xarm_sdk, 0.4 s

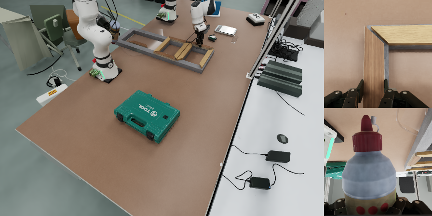R -70 -275 203, 91 -10 -41, 11 99 0, 68. L 505 161 66, 31 1 -95, 4 -100 0, 37. Camera 876 -1126 869, -31 51 -80, 86 51 -1
right.set_servo_cartesian([-69.9, -274.6, 203.1, 179.8, 65.8, 173.7])
right.set_gripper_position(638)
left.set_servo_cartesian([504.6, 160.7, 65.7, 179.7, -17.8, 2.1])
left.set_gripper_position(352)

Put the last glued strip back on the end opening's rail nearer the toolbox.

right.set_servo_cartesian([-70.0, -274.6, 203.1, 179.8, 65.8, 173.7])
right.set_gripper_position(281)
left.set_servo_cartesian([503.5, 160.5, 80.5, 179.6, -17.9, 2.1])
left.set_gripper_position(568)
